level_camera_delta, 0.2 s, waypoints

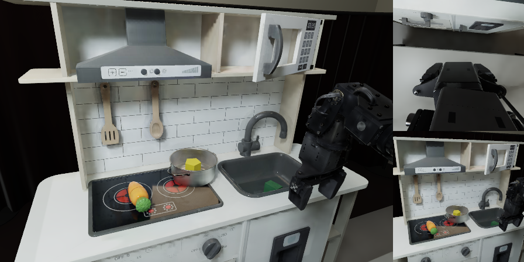R 188 230 326, -2 99 12, 90 -3 44, 56. Camera 356, 1 37 93, 100 -3 0

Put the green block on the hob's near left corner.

R501503508500500500500
